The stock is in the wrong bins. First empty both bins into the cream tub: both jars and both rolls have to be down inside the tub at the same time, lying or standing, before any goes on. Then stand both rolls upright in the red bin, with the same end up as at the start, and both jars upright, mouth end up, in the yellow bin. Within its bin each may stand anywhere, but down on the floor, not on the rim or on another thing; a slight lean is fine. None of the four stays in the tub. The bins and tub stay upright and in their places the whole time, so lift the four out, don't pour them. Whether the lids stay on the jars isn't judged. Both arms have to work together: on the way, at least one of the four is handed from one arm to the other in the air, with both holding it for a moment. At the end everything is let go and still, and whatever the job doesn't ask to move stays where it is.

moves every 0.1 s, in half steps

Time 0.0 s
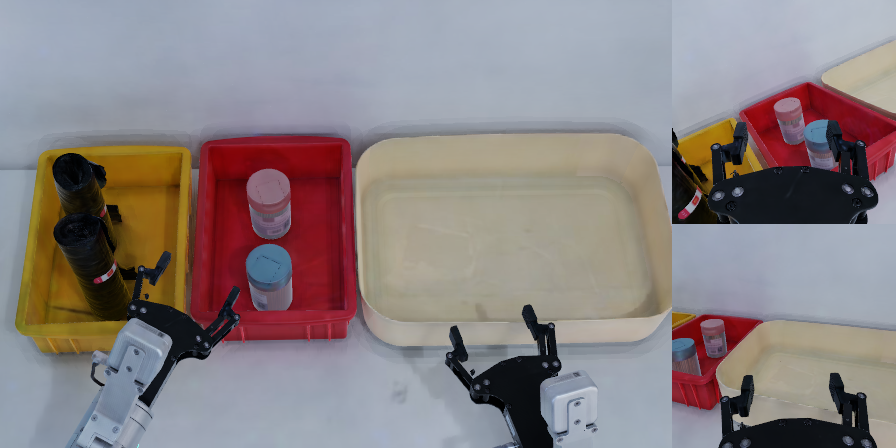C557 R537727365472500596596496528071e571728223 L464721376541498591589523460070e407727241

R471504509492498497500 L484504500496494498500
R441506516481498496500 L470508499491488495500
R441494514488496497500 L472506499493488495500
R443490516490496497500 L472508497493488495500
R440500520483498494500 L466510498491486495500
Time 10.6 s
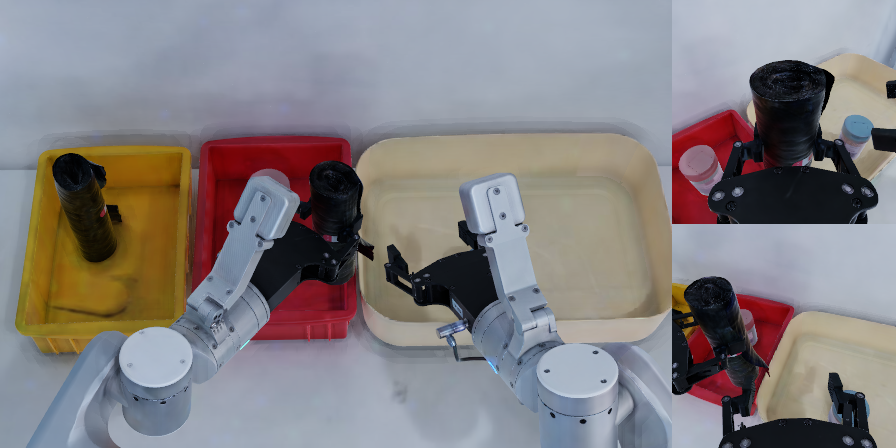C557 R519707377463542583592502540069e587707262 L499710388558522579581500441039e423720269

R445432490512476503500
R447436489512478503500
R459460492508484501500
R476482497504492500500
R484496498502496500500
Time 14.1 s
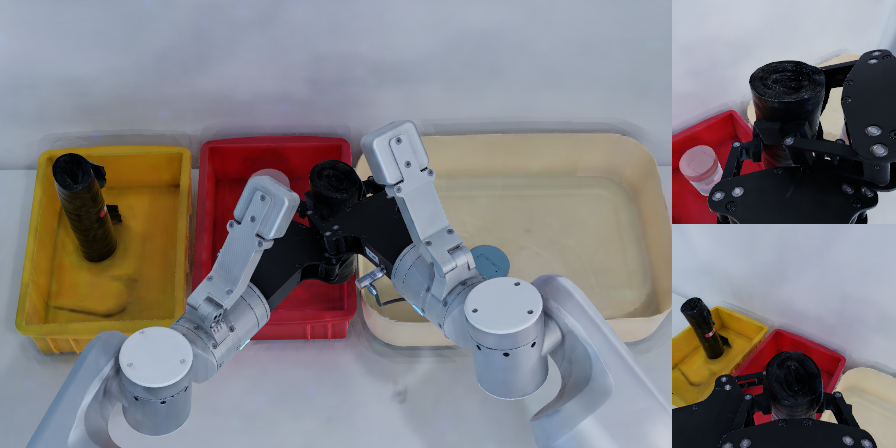C557 R497702387448535578583500556035e578701276 L499709388558522579581500441050e423720269

L500500500500500500529
L498504500500500502511
L498504500
L498504502
L498504502
L496504502
L487500487
L477498474
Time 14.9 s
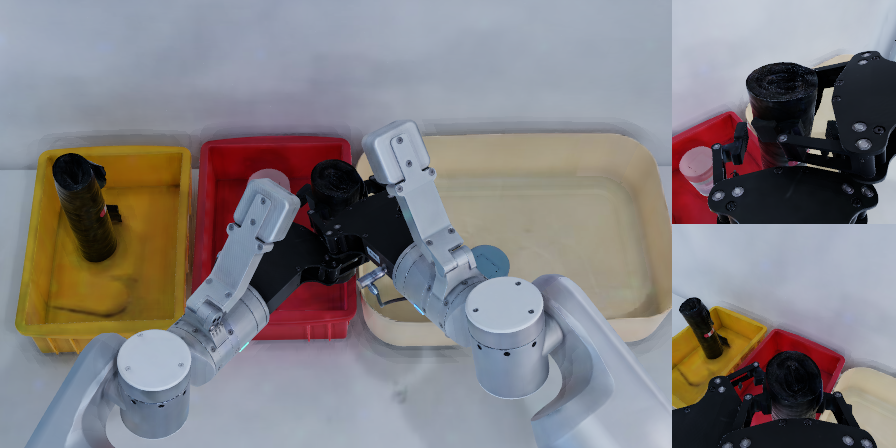C557 R497702387448535578583500556035e578701275 L498708386558521579580501440069e422720268

R519496506500506500490 L460500468498496500500
R540494514500510500490 L449504469498492500500
R556494518500514502490 L442510482500488500500
R564496519500516500490 L439518492500486500500
R567498521500516500490 L436526503498484500500
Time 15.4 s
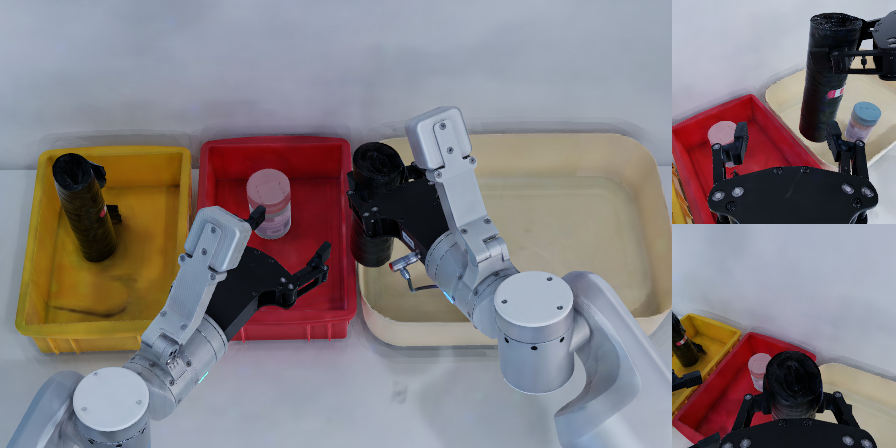C557 R508700392456534583589500546035e580701274 L486709381552521583585500447069e417723260

R567496521498516500490 L437526509498482500500
R571500521498518500490 L439526512500482500500
R571500523500518500490 L441526512500482500500
R569504523500516500490 L439528512498482500500
R571506523498516500490 L437528511498482500500
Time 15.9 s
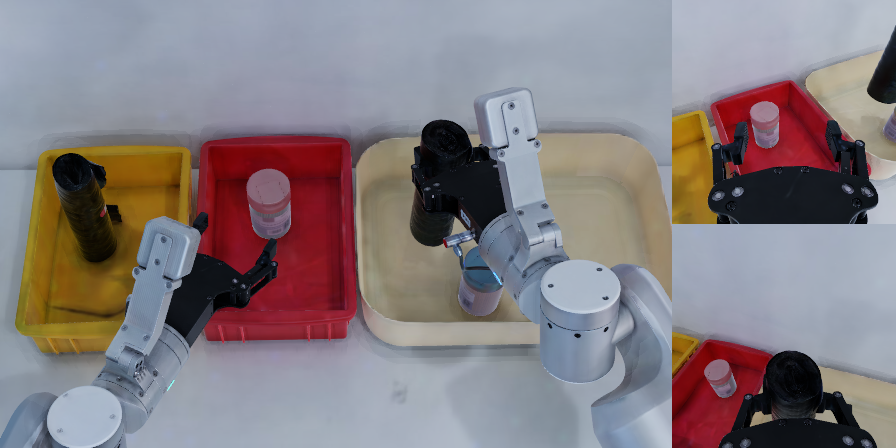C557 R525698397469533589594500533035e583701273 L472714384539521590592500460069e416726255

R573506523498518500490e499506494 L437528511498482500500
R571506523498518500490e498508496 L437530513498482502500
R567512521498518500490 L437528513500482502500
R565518521500518500490 L437528511500482500500
R565524521500518500490 L437530511498482500500
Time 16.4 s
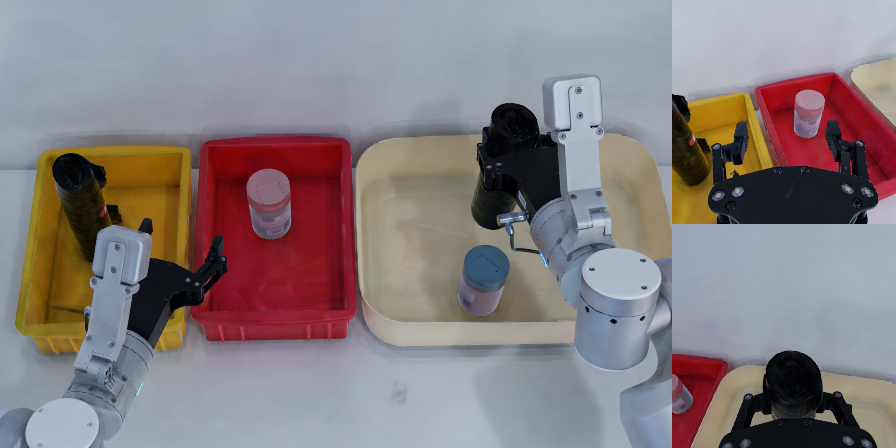C557 R542700403483533593598500518035e583702272 L457719387525521595597500474069e415727251

R566530519498518500490 L437530511498482500500
R564536519498518500490 L439528512498482500500
R560542520498518500490 L439528510498482500500
R554550516498518500490 L441526510498482500500
R548550515498516500490 L441526510498482500500
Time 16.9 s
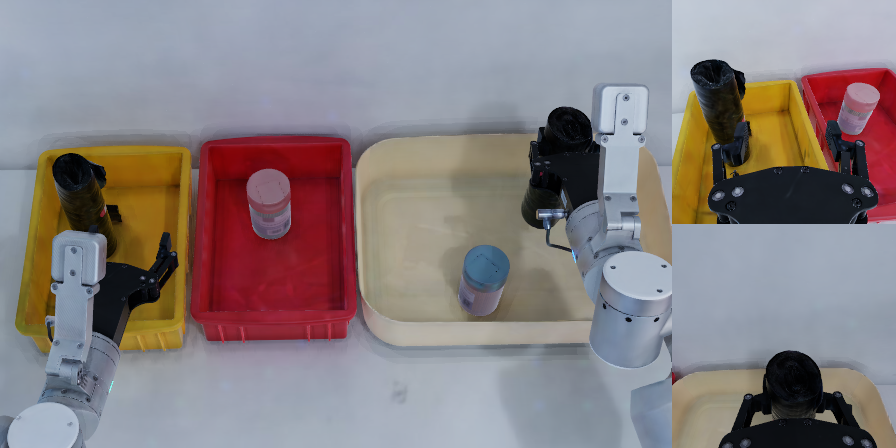C557 R557708408498533594600500502035e582703271 L443725389510521597599500489069e415728250

R529536509498510500490 L462520506500488500500
R523532508498508500490 L468518505500490500500
R523532508500508500490 L466518506498490500500
R525536505500508498490 L464516506498490500500
R519530504498508498490 L472512505500492500500
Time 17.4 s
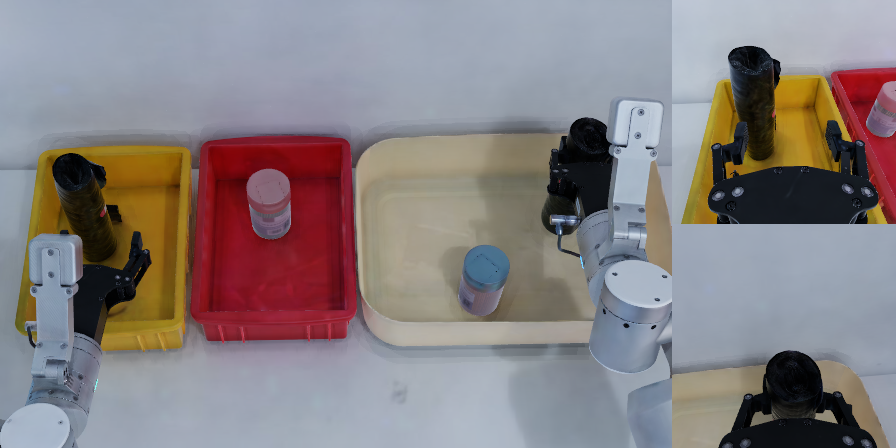C557 R564715410506533594600500494035e580705271 L435728391503521598600500497069e416728249

R512524503498506500490 L478512504500494500500
R508520503 L482510502498494500500
R510518503500504500490 L482508502
R510518503 L484508504500496500500
R506518503498504500490 L484508504500494500500
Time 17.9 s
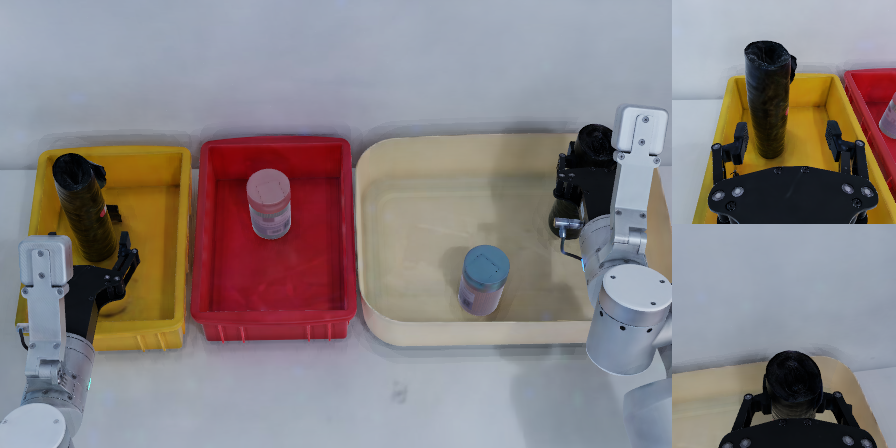C557 R567718411509533594600500490035e579705272 L432729391500522598600500501069e416728249

R508516503 L484508502
R506512501 L488506501
R504506502 L490504501
R500504500 L492504501
L494504501
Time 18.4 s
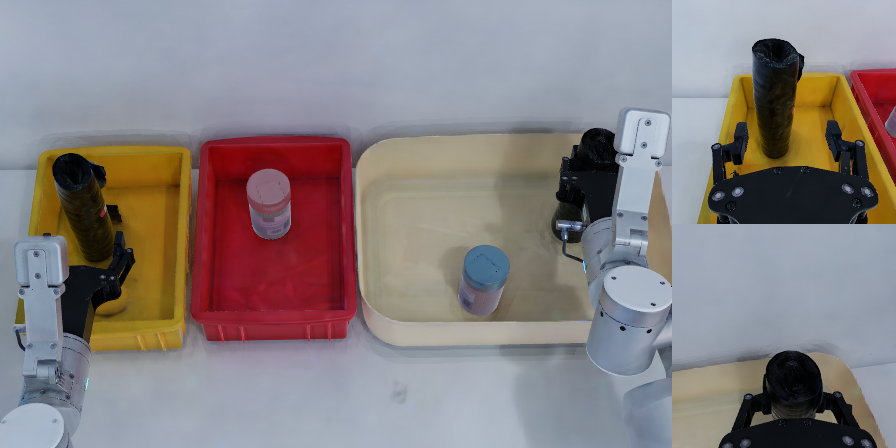C557 R568721412510534593599501489035e579705272 L430730392498522598600500502069e417728249

L494504501
L494502501
L494502501
hold
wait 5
R500510500 L496504521
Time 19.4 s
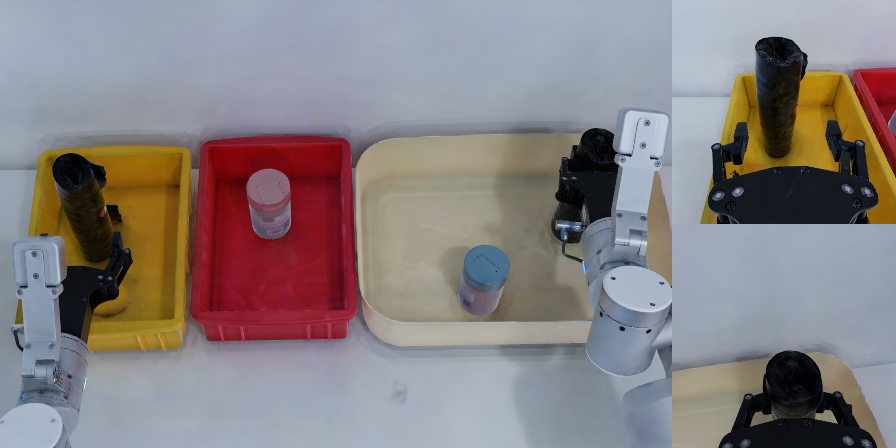C557 R568721412510534594599500489035e579705272 L429731392497522598600500503069e417728251

R500518500 L494508541
R502526500 L492510557
R500530500 L495512565
R500530500 L496510563
R500528498 L500508554
